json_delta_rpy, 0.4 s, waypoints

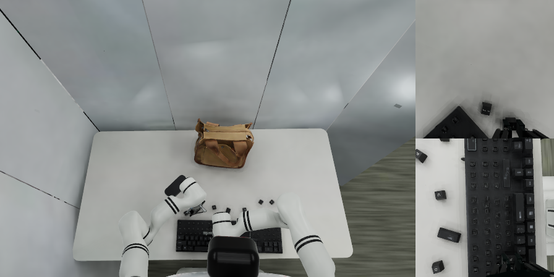R 197 23 37, 0 0 -100, -100 -1 0, 14. L 313 120 19, 0 0 -100, 73 -68 0, 14. Camera 67 53 1246, 43 2 -90, 2 -100 -1

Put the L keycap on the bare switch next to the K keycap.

{"right": {"position": {"x": 0.6, "y": -1.0, "z": 5.5}, "rotation": {"roll": 0.0, "pitch": 0.0, "yaw": 0.1}, "grip": 0.47}, "left": {"grip": 0.02}}
